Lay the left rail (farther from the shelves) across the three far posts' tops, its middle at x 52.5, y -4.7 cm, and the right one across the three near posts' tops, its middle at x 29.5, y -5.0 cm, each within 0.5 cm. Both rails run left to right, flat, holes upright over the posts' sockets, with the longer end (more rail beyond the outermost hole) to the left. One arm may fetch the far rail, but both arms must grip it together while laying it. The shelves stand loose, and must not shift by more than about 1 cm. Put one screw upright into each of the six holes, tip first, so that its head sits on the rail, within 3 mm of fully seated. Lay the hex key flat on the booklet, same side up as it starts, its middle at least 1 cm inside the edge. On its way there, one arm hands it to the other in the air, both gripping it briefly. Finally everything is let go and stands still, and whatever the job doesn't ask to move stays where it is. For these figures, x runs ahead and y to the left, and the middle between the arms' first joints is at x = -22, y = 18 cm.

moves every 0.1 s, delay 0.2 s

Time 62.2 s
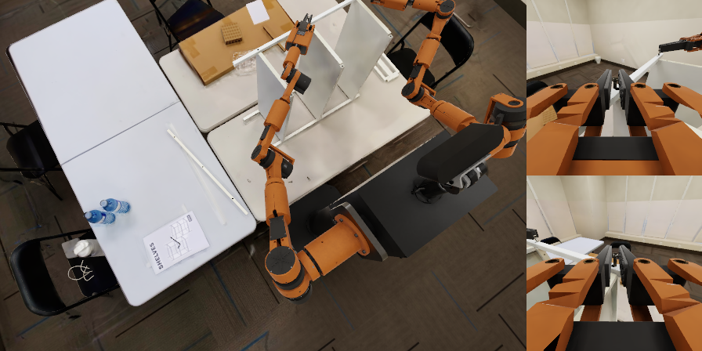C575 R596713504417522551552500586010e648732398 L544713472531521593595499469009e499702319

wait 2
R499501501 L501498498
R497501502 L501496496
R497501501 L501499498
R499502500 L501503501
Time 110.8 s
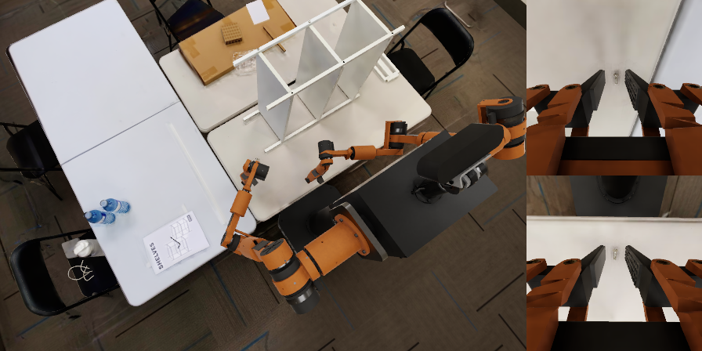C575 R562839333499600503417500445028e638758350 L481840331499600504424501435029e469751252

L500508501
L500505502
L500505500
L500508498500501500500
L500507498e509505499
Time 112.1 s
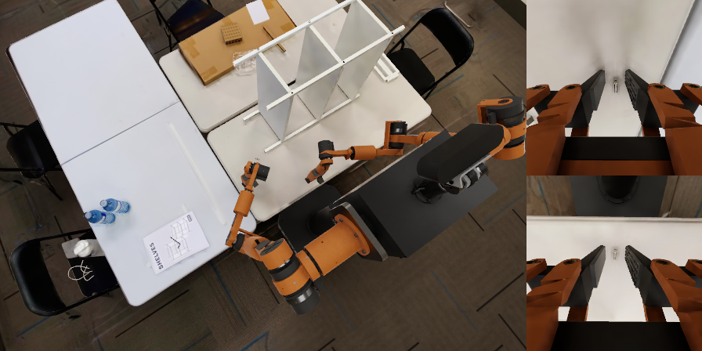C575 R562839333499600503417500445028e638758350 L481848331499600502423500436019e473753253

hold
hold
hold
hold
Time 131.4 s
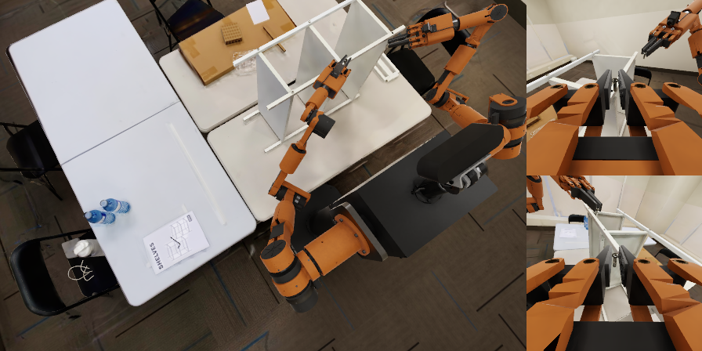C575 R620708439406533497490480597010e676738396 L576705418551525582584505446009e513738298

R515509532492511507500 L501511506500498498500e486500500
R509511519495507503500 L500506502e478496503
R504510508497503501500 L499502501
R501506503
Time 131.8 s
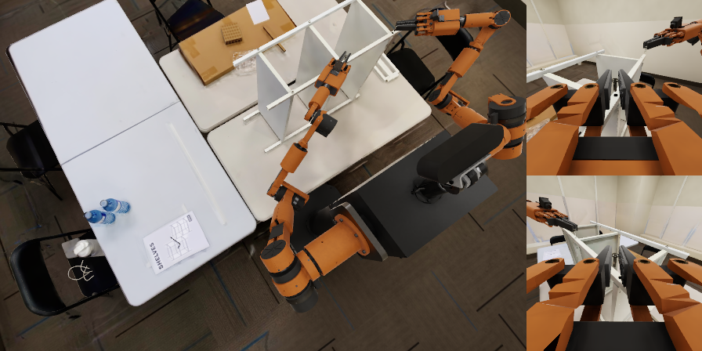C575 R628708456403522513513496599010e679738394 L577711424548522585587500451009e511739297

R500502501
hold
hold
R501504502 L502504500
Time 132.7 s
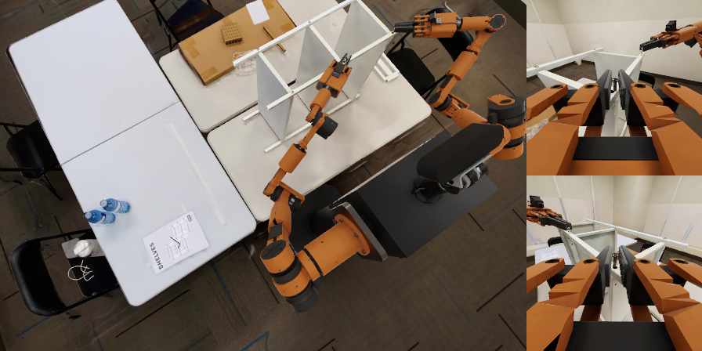C575 R628713458403522514513497599010e680740392 L579713424549521585587500450009e508738297

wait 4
R499501500
R499501499
R500502499
R500502500
R500502500
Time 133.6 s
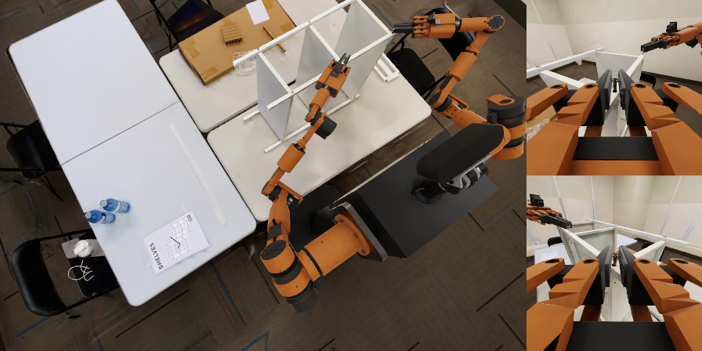C575 R628714458403522514513497599010e680740392 L578713425548521585587500451009e507738297

R500503500
R500503500
hold
R500502500
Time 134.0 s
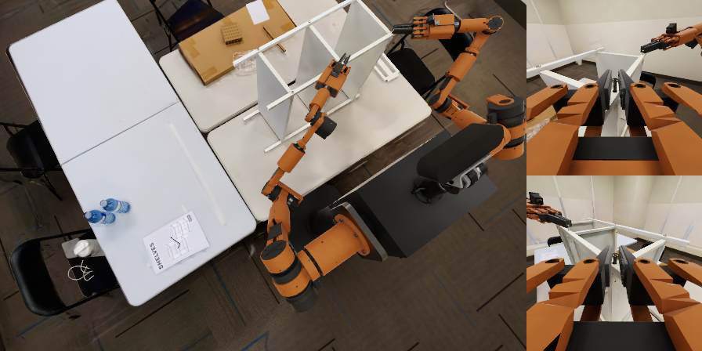C575 R628715458403522514513497599010e680741391 L578713425548521585587500451009e507738297

hold
hold
hold
hold
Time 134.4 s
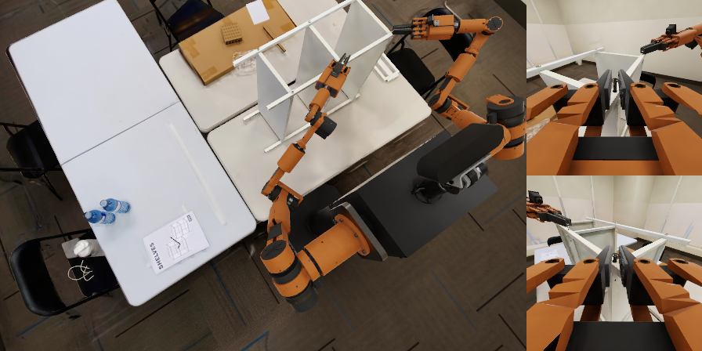C575 R628715458403522514513497599010e680741391 L578713425548521585587500451009e507738297

R500500500500500500510
R500500500500500500510
R500500500500500500507
hold
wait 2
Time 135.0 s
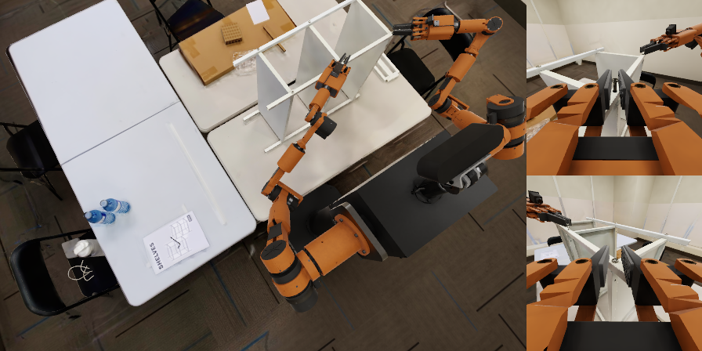C575 R628715458403522514513497599017e680741391 L578713425548521585587500451009e507738297

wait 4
L500500499
L500500498
L500499498
Le492497502
L499501500e491497502
L498501501
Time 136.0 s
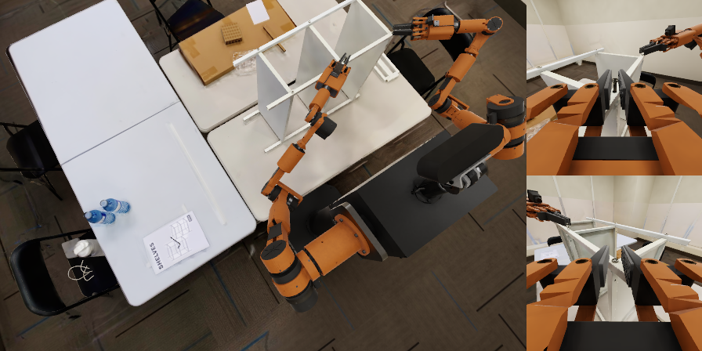C575 R628715458403522514513497599017e680741391 L579713424548522585587499451009e506738297

L499502501
hold
L500502500
L500502500
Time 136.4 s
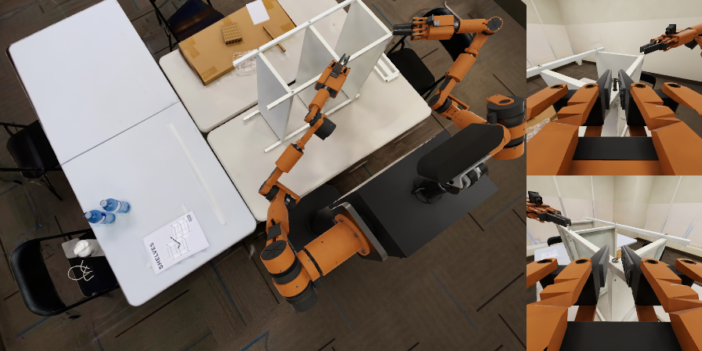C575 R628715458403522514513497599017e680741391 L578713424548521585587500451009e504738298

L500502500
L500502500
L500503500
L500503500
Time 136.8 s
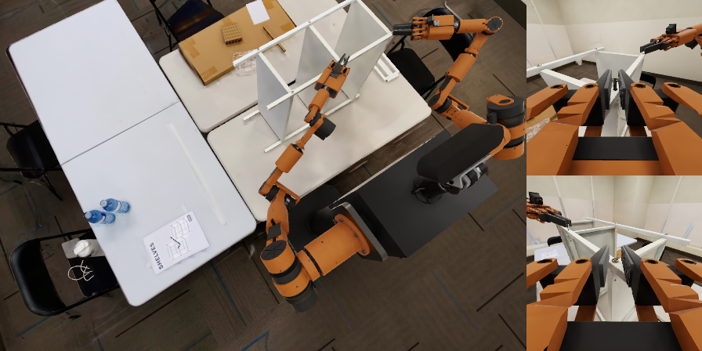C575 R628715458403522514513497599017e680741391 L578714424548521585587500451009e504738297

hold
hold
hold
hold
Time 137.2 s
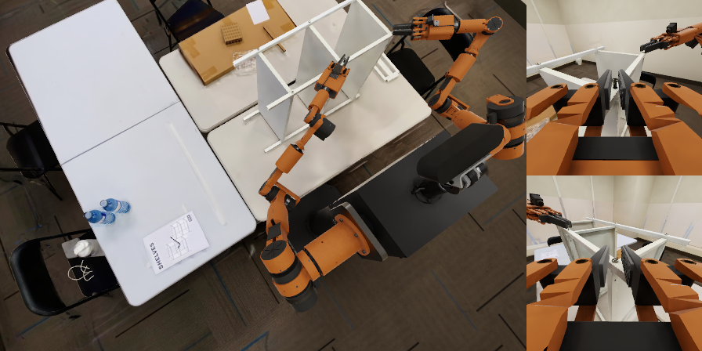C575 R628715458403522514513497599017e680741391 L578714424548521585587500451009e504738297

hold
L500500500500500500510
L500500500500501500510
L500500500500500500508
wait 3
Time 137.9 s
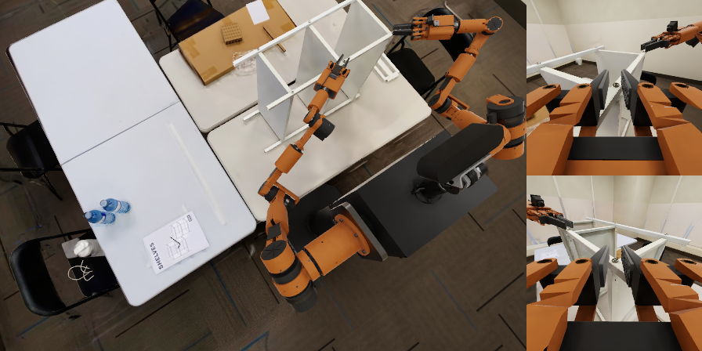C575 R628715458403522514513497599017e680741391 L577715424548522585587501451018e504738297

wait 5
R500495500 L500494500
R500490500 L500488500
R501481502502500500510 L495475498501502499510
R503473503504501499510 L489465496501503497510
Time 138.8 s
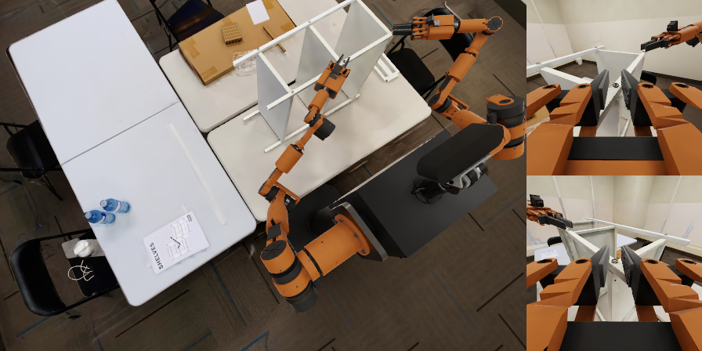C575 R628715458403522514514497599017e680740392 L578714424548522585587500451018e503737297

R511470500503501500519 L476469487500504495519
R518469498502500501514 L466477478500505494514
R519477496499500500509 L485484481500500500509
R520485494497500500500 L508489487500495506500
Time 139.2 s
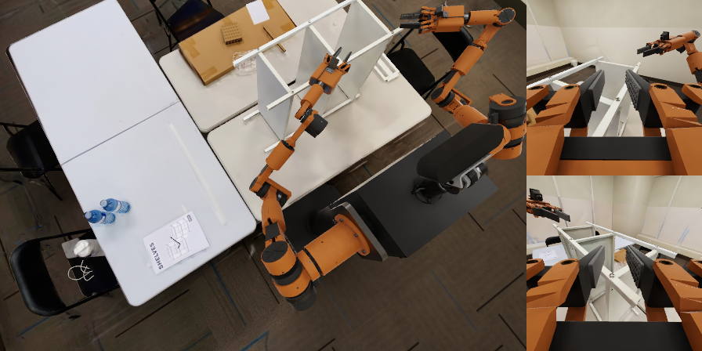C575 R632702458404521515514493599037e682735397 L569700418555518582583494445038e496733300

R515491496 L513492493500496506500
R509496498499499500500 L509497497500497504500
R504498499 L505498499
hold
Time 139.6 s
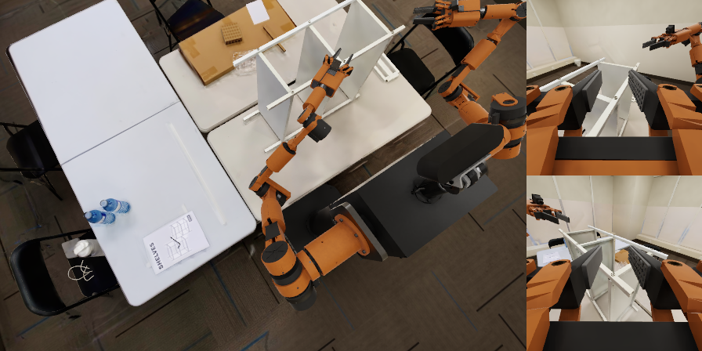C575 R638698456403522514513496599038e686732400 L572697415548522585587501451039e496732301

Le496498501
Le495498501
hold
hold
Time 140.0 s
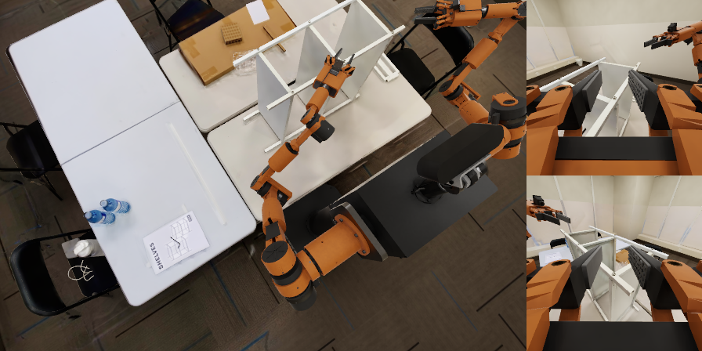C575 R639697456403522514513496599038e686731400 L573696415548522585587501450039e497732301

hold
hold
hold
hold
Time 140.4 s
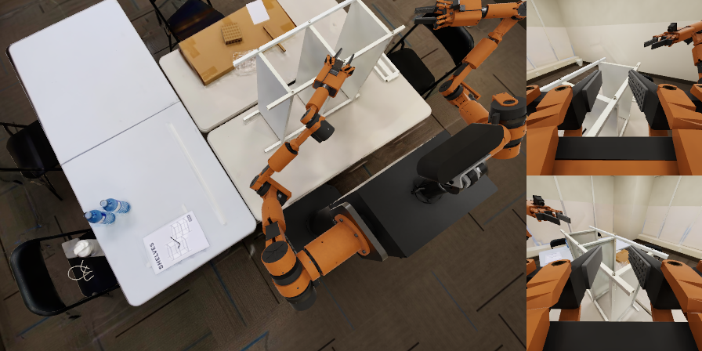C575 R639697456403522514513496599038e686731400 L573696415548522585587501450039e496732301

hold
hold
hold
hold
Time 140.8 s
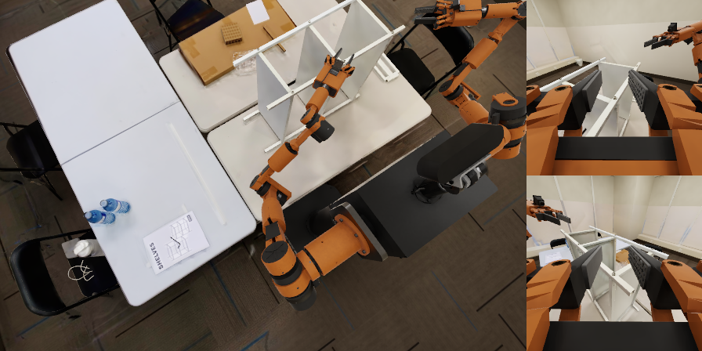C575 R639697456403522514513496599038e686731400 L573696415548522585587501450039e496732301

hold
hold
hold
hold
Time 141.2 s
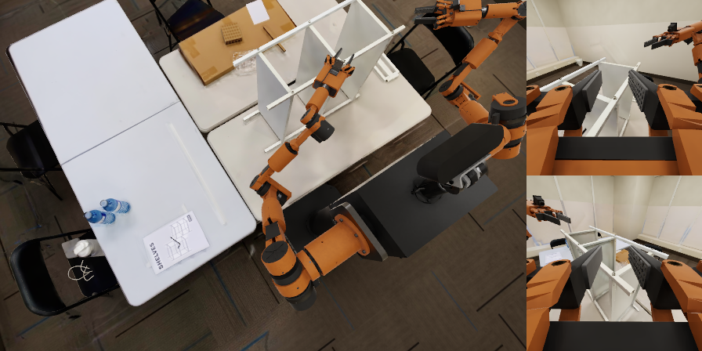C575 R639697456403522514513496599038e686731400 L573696415548522585587501450039e496732301

done
